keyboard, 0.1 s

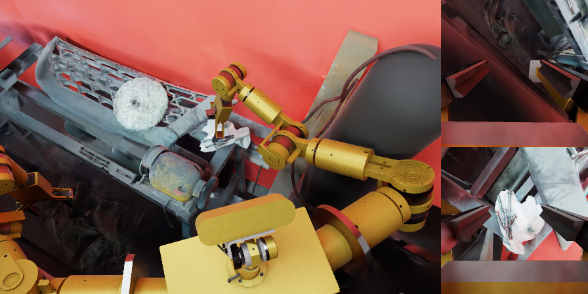R -30 1183 775, -23 97 4, -16 -8 98, 91. L -529 1066 392, -1 100 2, 96 0 27, 91. Camera 1255, 0 86 51, 100 0 0

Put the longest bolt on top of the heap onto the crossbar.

R> a2 f4 s1
